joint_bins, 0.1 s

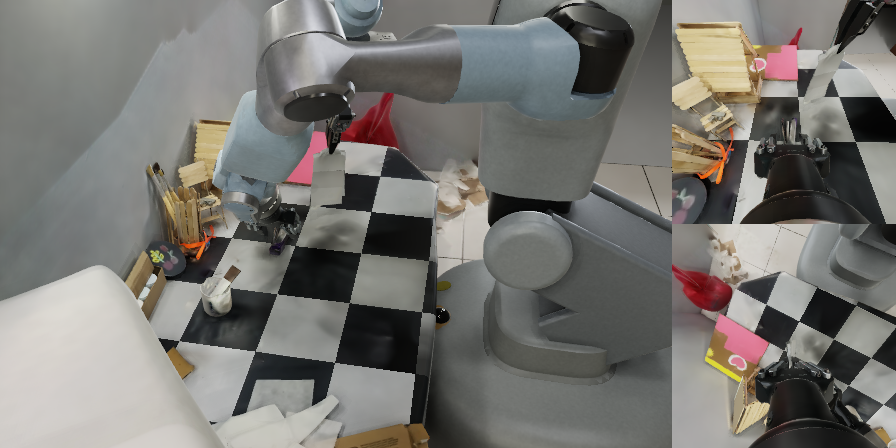R joints -110 -71 74 119 -12 25 -46, 369 -92 154, 16 -10 -98, -44 88 -16, 8. L joints 139 61 -68 -89 -72 1 23, 451 17 15, 0 -57 -82, -100 0 0, 52. Camera 152 1050 817, 14 -80 -59, -98 -18 0

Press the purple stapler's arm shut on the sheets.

127 128 128 128 113 136 132 5 128 128 128 128 128 128 128 128
